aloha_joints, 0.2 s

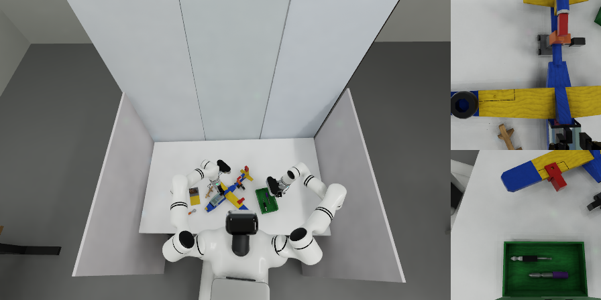R joints 45 70 -140 -77 88 64 -70, 327 -227 147, -2 13 -99, 98 21 1, 16. L joints -72 -95 154 48 81 63 190, 346 100 112, -13 -12 -98, -74 -65 18, 23. Camera -90 41 1522, 46 2 -89, 0 -100 -2
[-1.258, -1.658, 2.695, 0.846, 1.421, 1.094, 3.318, 0.37, 0.794, 1.228, -2.448, -1.339, 1.532, 1.113, -1.217, 0.26]

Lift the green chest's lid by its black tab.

[-1.258, -1.658, 2.695, 0.846, 1.421, 1.094, 3.318, 0.39, 0.769, 1.210, -2.430, -1.287, 1.574, 1.120, -1.304, 0.22]
